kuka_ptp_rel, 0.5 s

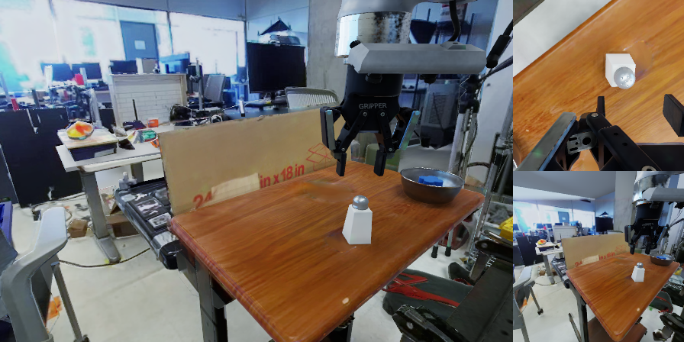R joints 26 9 -19 -138 4 148 37, 495 49 117, 2 2 -100, 55 84 2, 59. Camera 260 419 263, 76 -55 -34, -59 -81 -1

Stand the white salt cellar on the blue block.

PTP_REL {A1 -0.18, A2 0.36, A3 0.31, A4 0.04, A5 0.47, A6 0.31, A7 -0.49}
GRIP(59.2)
